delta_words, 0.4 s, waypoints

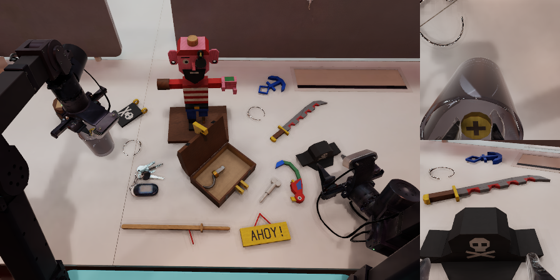R 320 648 344, -33 27 90, 94 -1 34, 73. L -319 591 419, 0 100 -2, -52 -2 -86, 23. Camera 690, -1 84 54, 100 1 0

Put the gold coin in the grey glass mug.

R right 0 tipaway 0 open 1 L down 17 away 2 tipaway 1 open 12
